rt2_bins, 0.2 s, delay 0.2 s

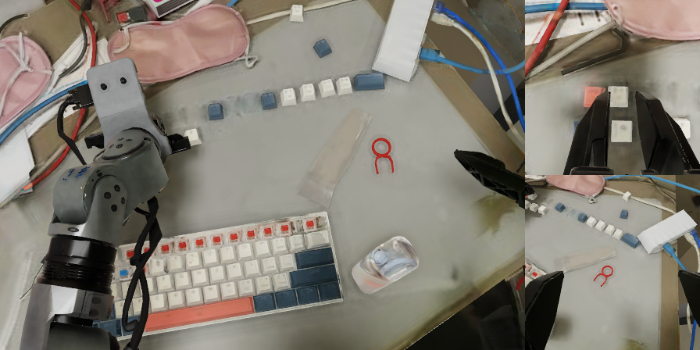R 244 -269 188, 72 35 -59, 41 -91 -5, 82. L 414 46 27, 59 -8 -80, -4 -100 7, 19. Camera 118 -5 715, 27 -9 -96, -31 -95 0

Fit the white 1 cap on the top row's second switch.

0 128 128 128 128 128 128 0 127 128 126 128 128 128 199
